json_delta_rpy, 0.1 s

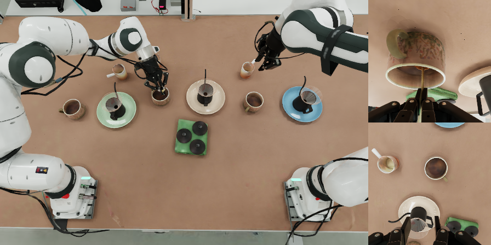R 423 -271 314, -4 17 -98, -98 -19 0, 40. L 420 132 82, -62 -38 -69, 52 -85 0, 6. Camera -92 12 1041, 35 1 -94, 1 -100 -1

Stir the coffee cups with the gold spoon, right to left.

{"left": {"position": {"x": -5.7, "y": 2.4, "z": 0.5}, "grip": 0.00}}
